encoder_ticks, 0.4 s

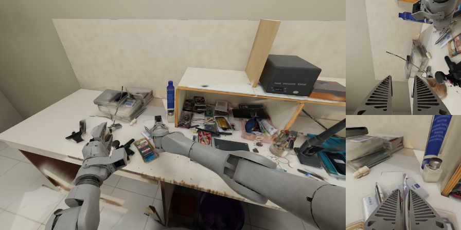R joints -7 1 -66 -57 60 -16 -44, 733 118 33, 83 14 -54, 17 -99 0, 23. L joints 93 27 11 -145 76 40 -8, 487 302 233, 98 19 -9, -7 -12 -99, 58. Base. Camera 52 25 633, 81 0 -59, 0 -100 0
1964,2062,1303,1398,2728,1871,1553,23,3105,2355,2171,402,2915,2504,1952,58,0,0,2048

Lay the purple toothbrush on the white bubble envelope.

1941,1985,1331,1172,2776,1777,1428,51,3105,2355,2171,402,2915,2504,1952,59,0,0,2048
